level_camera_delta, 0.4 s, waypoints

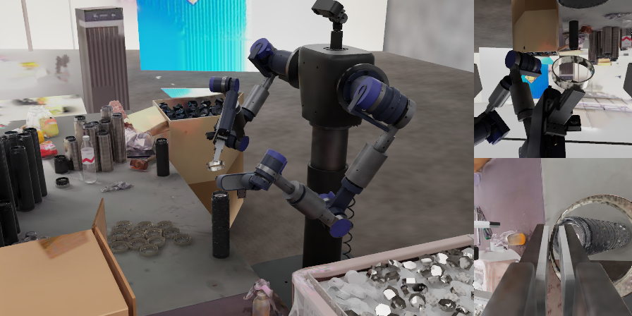R -74 628 1710, -22 71 -67, -20 64 74, 6. L -9 655 1587, -24 34 91, -97 0 -25, 89. Camera 974, 0 34 94, 100 0 0

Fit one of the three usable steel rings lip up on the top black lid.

R500500500500500500496 L444510606501499499500
